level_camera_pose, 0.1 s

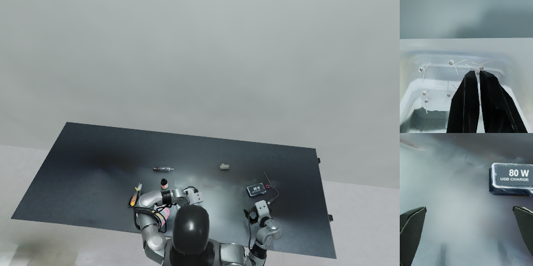R 288 1109 318, -28 62 74, 94 2 34, 82. L -25 1200 350, 23 97 7, 30 0 -96, 4. Camera 1217, 2 82 57, 100 -2 0
R572777330472562574594502534082 L494800337523597507530500404004

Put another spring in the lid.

L494800337522597507530500405001
